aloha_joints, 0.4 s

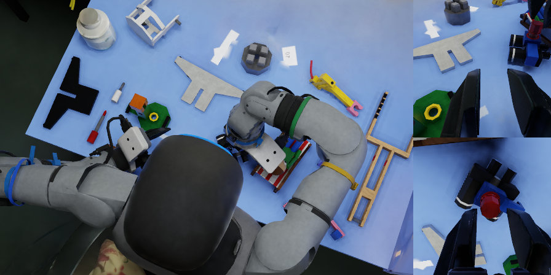R joints -94 -28 84 -3 -52 -70 38, 195 -20 77, -1 0 -100, -93 36 1, 27. L joints 29 78 -42 -27 -27 -35 16, 153 115 80, 74 -60 -30, -63 -78 0, 24. Camera -14 -32 1008, 20 8 -98, 36 -93 0
[0.498, 1.370, -0.728, -0.464, -0.468, -0.602, 0.284, 0.30, -1.634, -0.490, 1.464, -0.052, -0.911, -1.214, 0.665, 0.34]

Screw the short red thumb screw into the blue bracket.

[0.498, 1.370, -0.728, -0.464, -0.468, -0.602, 0.284, 0.30, -1.588, -0.463, 1.469, -0.032, -0.976, -1.199, 0.649, 0.33]
